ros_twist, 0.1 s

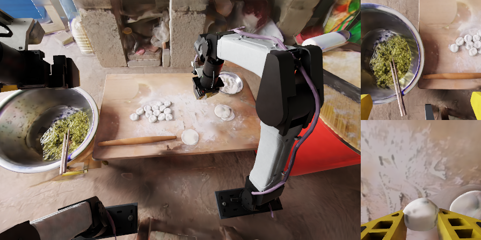R 389 -148 81, 3 -1 -100, 19 -98 2, 26. L 273 272 314, 44 -1 -90, 1 -100 1, 94. Camera -10 39 601, 49 -13 -86, -13 -99 7

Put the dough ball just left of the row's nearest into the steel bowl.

right_twist: {linear: {x: 0.045, y: -0.076, z: 0.006}, angular: {x: 0.01, y: -0.08, z: 0.08}}
right_gripper: {position: 0.025}
left_twist: {linear: {x: 0.000, y: 0.000, z: 0.000}, angular: {x: 0.00, y: 0.00, z: 0.00}}
left_gripper: {position: 0.094}
